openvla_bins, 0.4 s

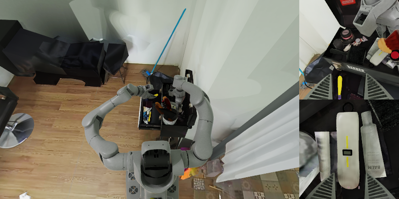R 265 82 1473, 9 68 73, 50 -66 56, 56. L 35 -55 1383, 54 3 84, 32 92 -23, 63. Camera 1340, 0 -52 -85

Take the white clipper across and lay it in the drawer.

128 130 133 128 126 127 100 128 128 128 128 128 128 135
